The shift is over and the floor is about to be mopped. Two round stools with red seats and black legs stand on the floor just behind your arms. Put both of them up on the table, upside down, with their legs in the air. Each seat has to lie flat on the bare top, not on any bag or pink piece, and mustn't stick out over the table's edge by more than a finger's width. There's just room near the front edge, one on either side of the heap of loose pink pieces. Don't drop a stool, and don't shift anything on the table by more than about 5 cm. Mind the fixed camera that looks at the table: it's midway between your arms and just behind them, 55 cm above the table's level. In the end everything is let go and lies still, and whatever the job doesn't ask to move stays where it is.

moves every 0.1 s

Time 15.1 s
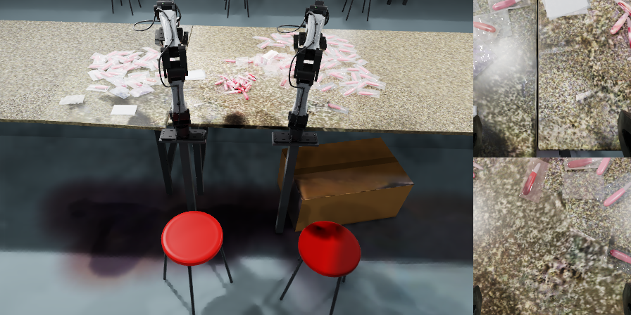C545 R584702624500589545600501498098 L429700627499588548600501500098

R493507498497497501500
R486513496494494501500
R466532488484486503500
R449546481476479503500
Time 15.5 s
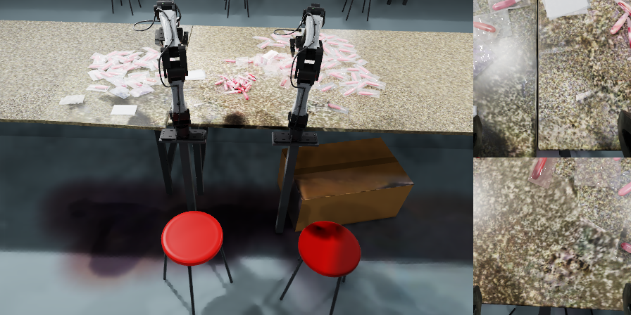C545 R577709621495594534600503506098 L429700627499588548600501500098

R442554473471474502500
R443553469470472501500
R446550462470470499500
R447548457470469498500
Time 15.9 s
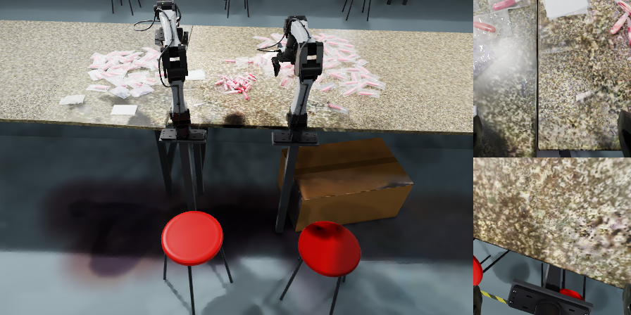C545 R558727609490599496593511535098 L429700627499588548600501500098

R449546451470468497500
R451544446469467496500
R456542441469466495500
R459540437470466494500
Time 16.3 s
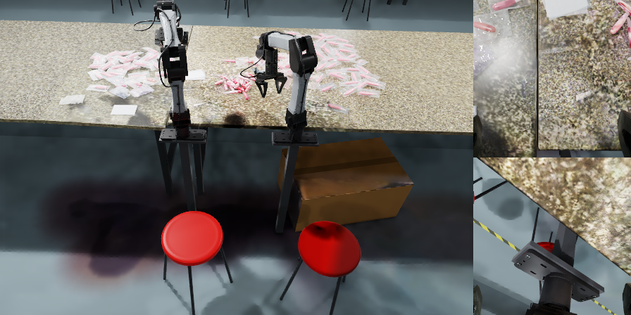C545 R542743591507591460575521563098 L429700627499588548600501500098

R465538433472466492500
R468537430473466491500
R473538429475467491500
R478538427477468491500
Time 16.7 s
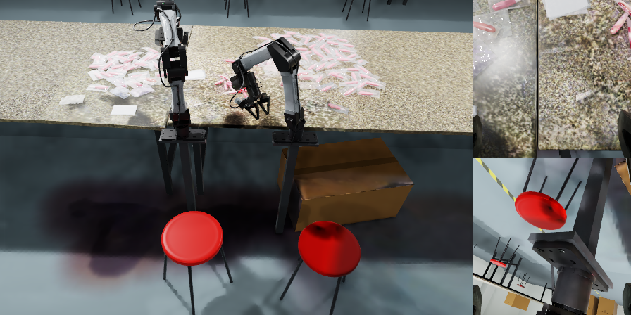C545 R533757568540574446549533581098 L429700627499588548600501500098

R485539426479470491500
R490540425481472491500
R497544427482475492500
R501546428483478493500
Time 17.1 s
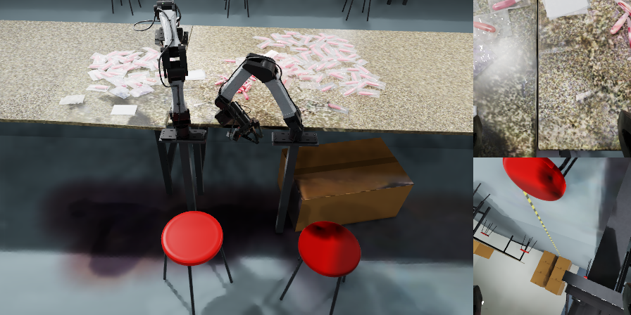C545 R530773544566558453523544587098 L429700627499588548600501500098

R508549431484482494500
R510551433485484495500
R512553436484487498500
R511555437484489500500
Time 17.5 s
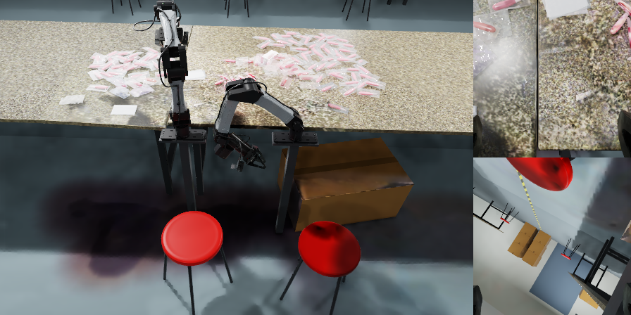C545 R536792524580548463507554584098 L429700627499588548600501500098

R515555437483490501500
R517554437482490502500
R521554436479491504500
R522553436478492505500
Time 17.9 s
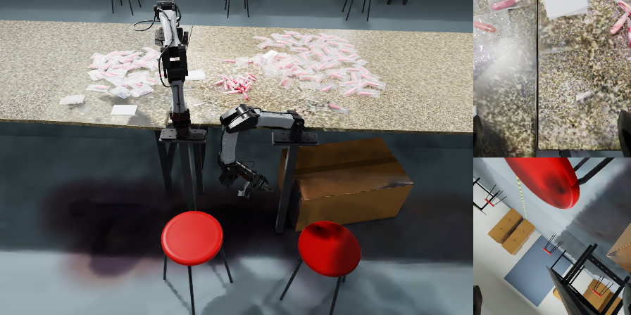C545 R544813505583545468492567574098 L429700627499588548600501500098

R525552437475492505500
R527551437473492505500
R531550437470491505500
R534547437468491504500
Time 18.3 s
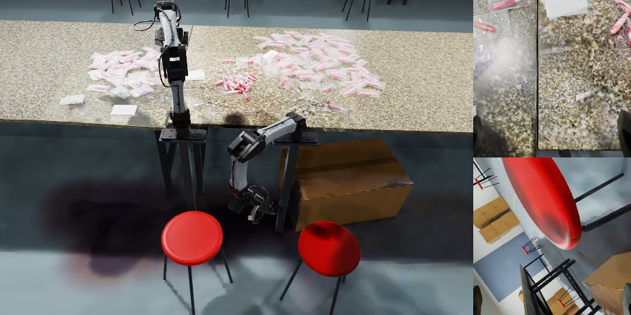C545 R554834487584544468476583551098 L429700627499588548600501500098

R535540443467491503500
R534533448468492501500
R526520462475494499500
R519510472481496498500
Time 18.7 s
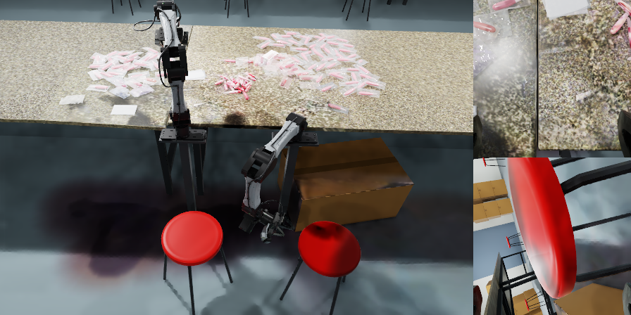C545 R565846473586538466468592523098 L429700627499588548600501500098

R509502482487499497500
R504499488491500498500
R502498492494500498500
R502498494495500499500
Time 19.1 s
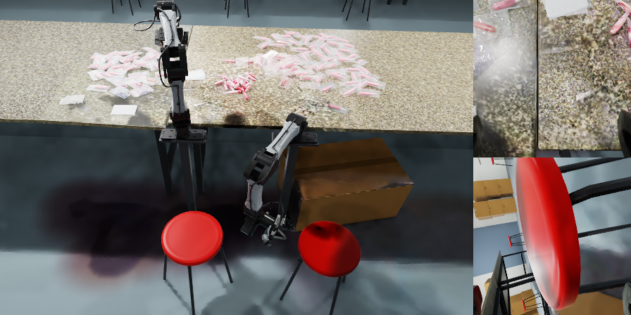C545 R566847471586536464469593518098 L429700627499588548600501500098

R502499494495500499500
R503499495496500499500
R503499497497499499500
R502499498
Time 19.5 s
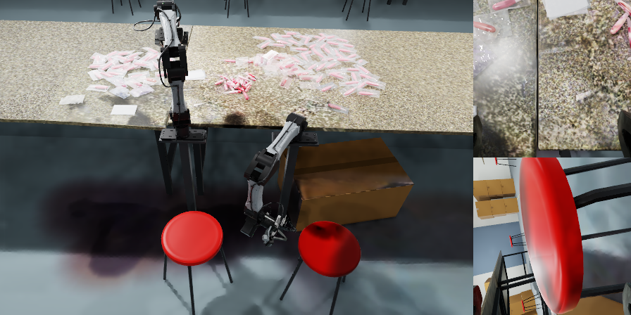C545 R566847470587534463469594514098 L429700627499588548600501500098

hold
hold
hold
hold
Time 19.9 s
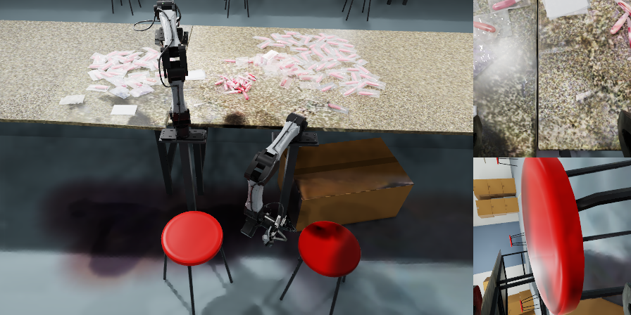C545 R566846469587533463469594513098 L429700627499588548600501500098

R506505499501501497500 L494507497497497500500
R511510497500503495500 L488515493493494499500
R523516496500503490500 L474535482483485497500
R531518496502503485500 L460551472475477496500
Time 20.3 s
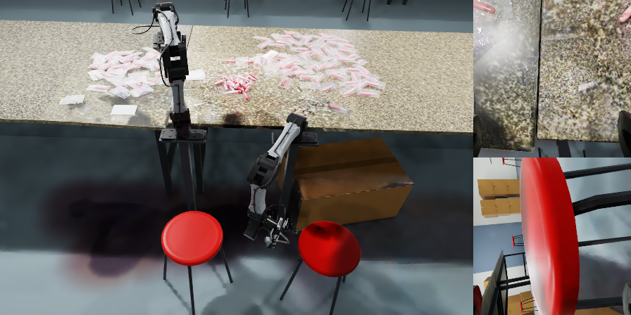C545 R571851469588529461473596509098 L425707623498593537600499508098

R530517497503504482500 L453560463470472495500
R524513498503505480500 L453560457469470495500
R527506496503500482500 L456557451469469494500
R535500494504493485500 L459555447469469494500
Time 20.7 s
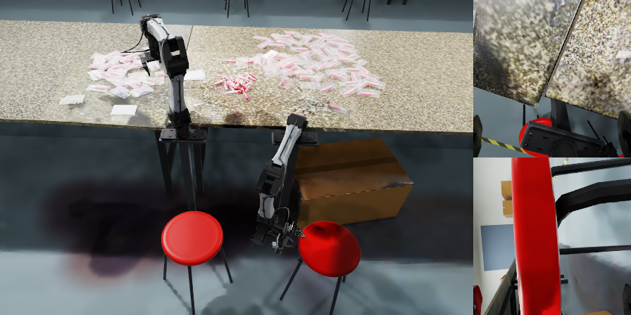C545 R581858469591515461486599505098 L410727608500600501592499540098

R537495493503489490477 L462553443469469493500
R532493492500490494477 L465552440469469492500
R519494494500494497469 L470550436470469492500
R512496497502496497479 L474549433470470492500
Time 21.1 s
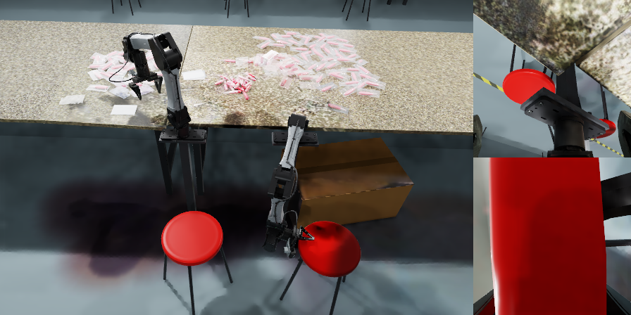C545 R592857467595510472491600502061 L400746588519593470573507568098

R505497498503499498460 L477547431472471493500
R501498497501500499460 L479546430473471493500
R500499499503500499460 L485546428474472494500
R499502501504500501475 L489547428474473495500
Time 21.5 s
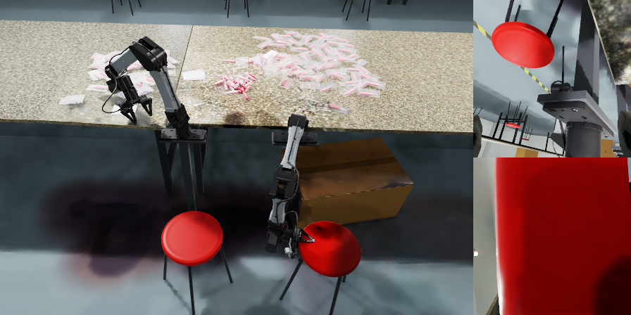C545 R593856467596507472494600502025 L395763565541580456549521584098

R499503499502500502476 L496549429475476496500
R499503499501500502476 L499551431476478496500
R499496494 L505555435476482497500
R499490488502499502490 L508558438476484498500
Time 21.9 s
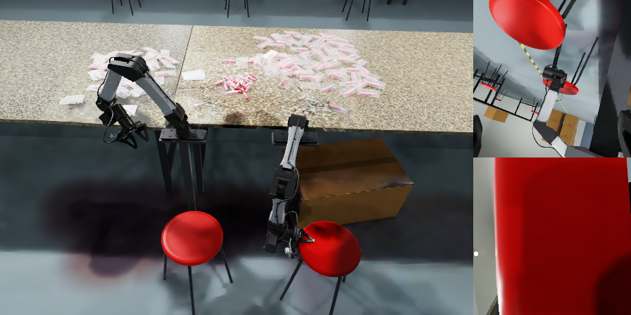C545 R593856467596507473494600502025 L394780546556568453530536588098

R501471474504497502490 L513559441476487500500
R502451458504495503490 L514559443476488502500
R505425441505493505490 L518559445475490504500
R505405430505494504490 L519559445474491506500
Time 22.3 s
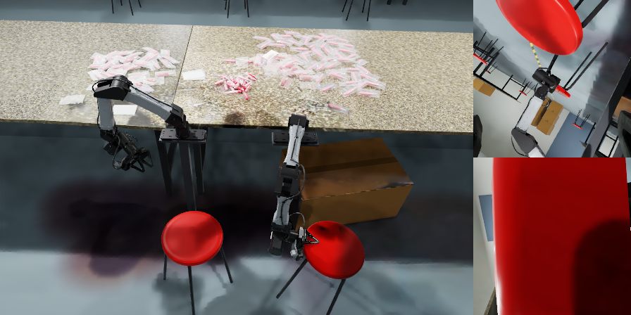C545 R597850461596520482482598508025 L402806527565556449515557581098

R505386429504496501490 L518559446472491509500
R507369429502497497490 L517559446471492511500
R509351434498498491490 L518559447469492514500
R516330433490498484490 L521558447467492516500
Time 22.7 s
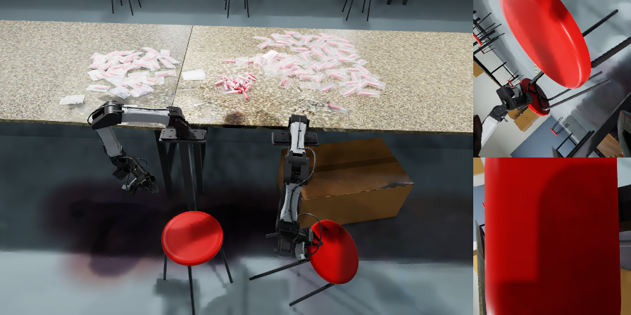C545 R595836453586550497452584526025 L410829512565550442496577563098

R523311432482498478490 L522551452466492516500
R527298432477498475490 L523544456466492515500
R525293440474499476490 L517528467472495511500
R522294449474500478490 L511515476478497508500
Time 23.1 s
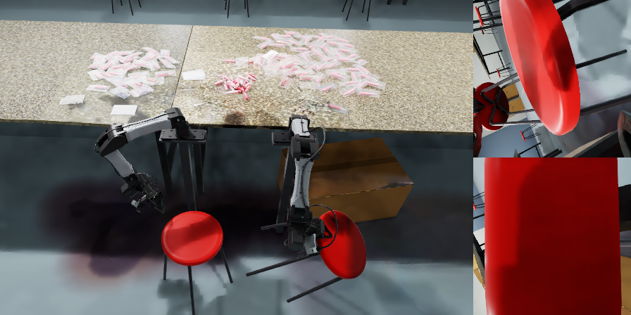C545 R598805443582557502444580521025 L418845501564542436479590538098

R516299464474500484490 L503503484485499504500
R511302477476500490490 L498499489490500503500
R501316490477501500490 L498498492493500502500
R492329497475501509490 L499499495495500501500
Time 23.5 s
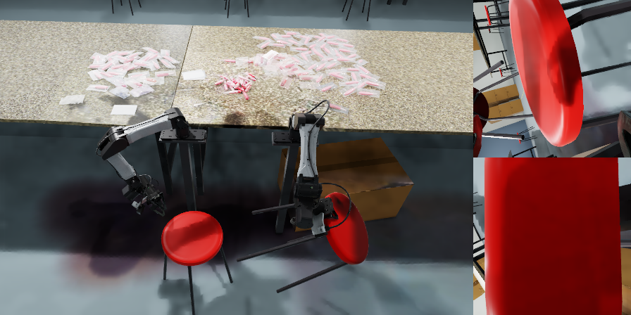C545 R595772443572569503432571518025 L419846499563539433477592532098

R481349500474502517490 L500499495496500501500
R472366503474502522490 L500500496496500501500
R464382506475503526490 L501500497497500501500
R458393510477504530490
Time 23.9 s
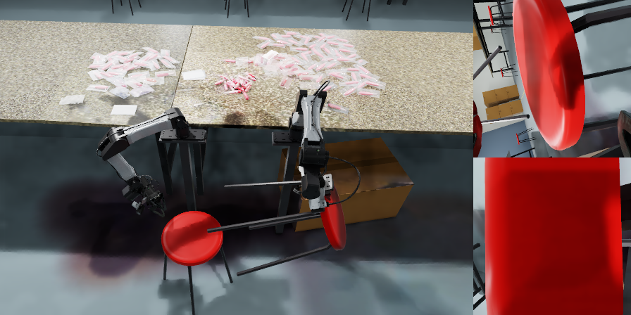C545 R583752448544590501411544513025 L418846498562537432476593529098

R451403512480504533490
R444409513481504536490
R440427512486501538490
R438443512492499540490
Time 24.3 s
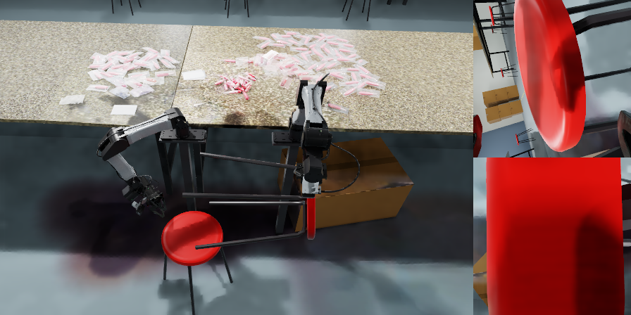C545 R568744455512599505401511512025 L418846498562537431476593528098

R443464511499496536490
R448482510504495532490
R457488504504495526490
R464491501503495521490
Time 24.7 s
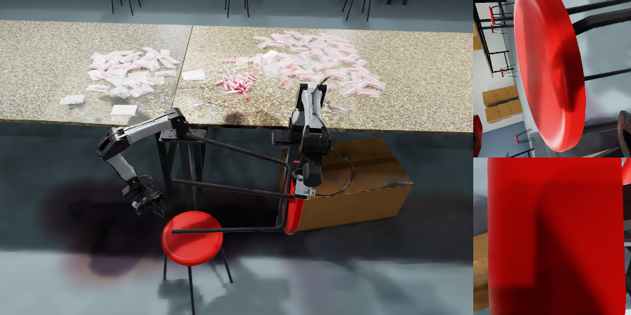C545 R559747459491598515401490508025 L418846498562537431476593528098

R472481500499497516490
R476469499495498514490
R477463498492498514490
R477463498492499514490
R477463498492499514490
R477463498492499514490
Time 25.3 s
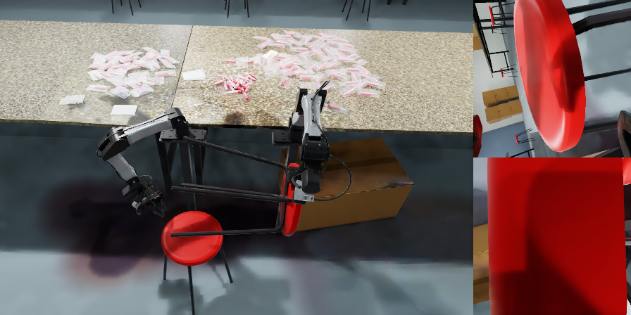C545 R557751459488597521401487504025 L418846498562537431476593528098

R477463498492499514490
R479466498492499513490
R482470498492499511490
R486474500494499509490
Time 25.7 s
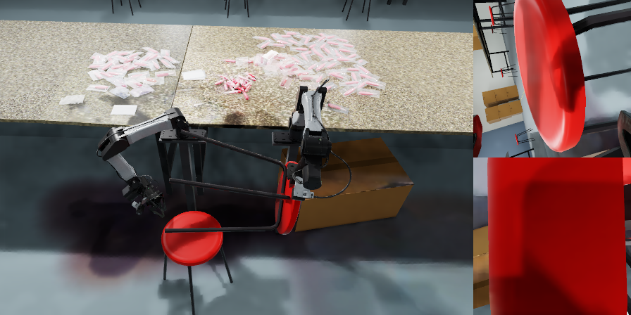C545 R555748458483597518402482504025 L418846498562537431476593528098

R489481500495499507490
R492490500498500505490
R494498500500500503490
R497503499
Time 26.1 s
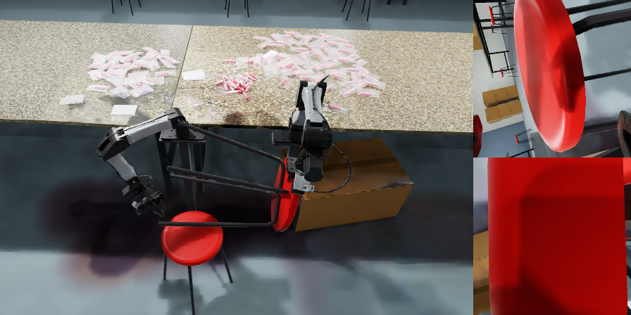C545 R553742458478597513403477504025 L418846498562537431476593528098

R499504499
R499504499
R499504499
R499504499
R499504499
R499504499
R500504499
R500504500
R500505500
R500505500
R498511502504499502490 L501502499500501499500
R496517504507499503490 L503503497
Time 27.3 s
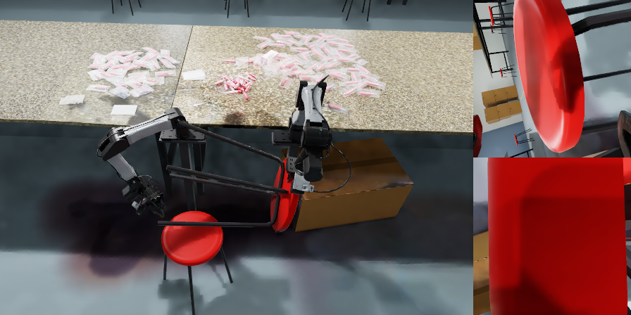C545 R552741458478597513403477505025 L418846498562537431475593528098

R491534510515498506490 L507507495499504495500
R486550516523497509490 L510509493498506492500
R481565526532496514490 L514511491496507488500
R477573537538495517490 L515510487495507487500
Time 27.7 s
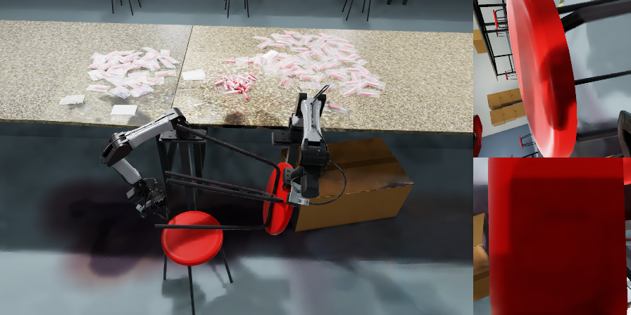C545 R549752459471592525404470500025 L422851497561535429479594527098

R471569546539496523490 L514508485493506487500
R467561551537496528490 L515504485493505485500
R463544550531495536490 L511503489492506485500
R459531549527494542490 L507501492492508484500
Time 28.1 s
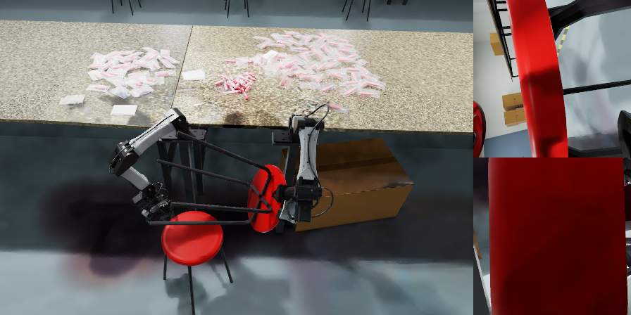C545 R541777471453570554413454484025 L429857494561523424486597519098

R457515545520491547490 L512499489492501486500
R457506542514489550490 L521496484494492486500
R462494537506488549490 L525494481493487491476
R467488532499487547490 L522493480492486495476
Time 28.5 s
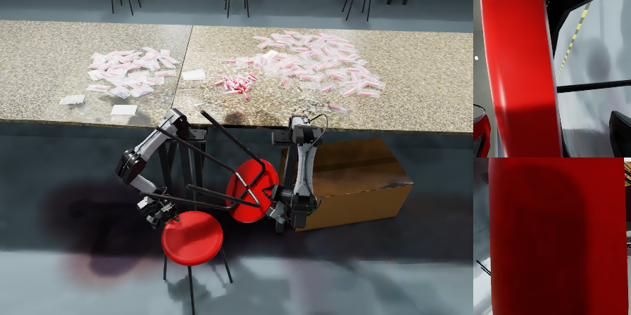C545 R531782482430542558437425478025 L436858490569513429493599512081

R473480529493487543490 L516493486495490496469
R478477528488488539490 L511494491496494497480
R484470529484490535490 L504494495498498497460
R489463530479491532490 L501494497500499496460
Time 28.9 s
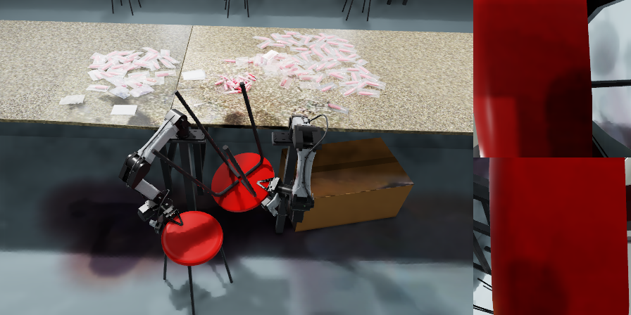C545 R526779488417523550465408484025 L440858487574510434492599506040

R493451534474492529490 L500496499501500496461
R496443537470492527490 L498503499502500501475
R498437548471493524490 L498503499503500501475
R499438559474493521490 L499503500503500501475
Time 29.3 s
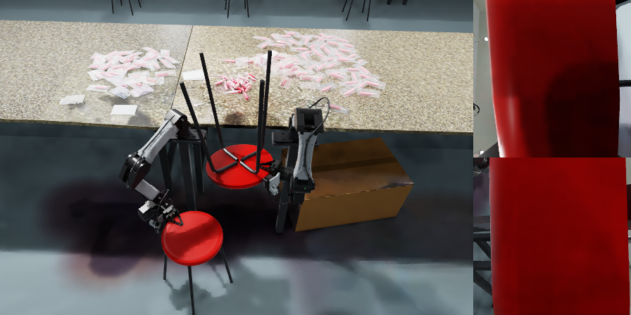C545 R524762499409514539493402519025 L440856487575506434496600504026

R498444576482498516490 L496497495
R497451587488503513490 L493491490501499500490
R494465599499513507490 L488473478502498499490
R493476606507522502490 L482455466502496498490
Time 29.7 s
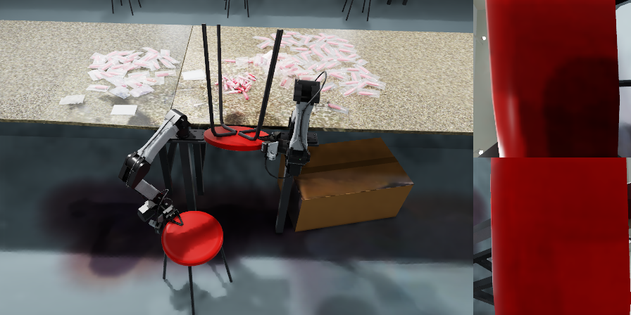C545 R521745523410510543510410541025 L441854486576509436494600506026

R498488604514529495490 L479438453506493501490
R504493599518533490490 L476426444508492502490
R512498589519534485490 L480428446510491509490
R518500582520534481490 L486435452510490513490
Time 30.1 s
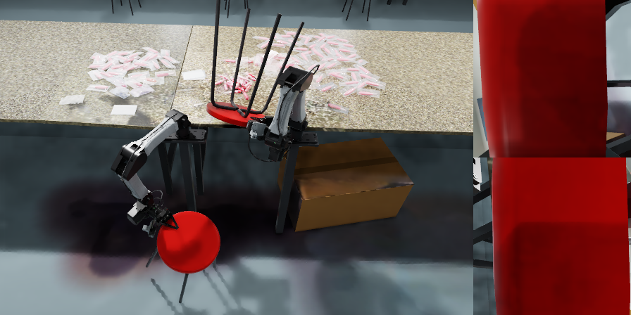C545 R518743551434511574525410535025 L436843474580535451475593526025

R524501575518534478490 L492446462511489516490
R528501570515534477490 L495450467510489515490
R532501564511534477490 L497449470506489514490
R535500559507535478490 L500442467503488511490
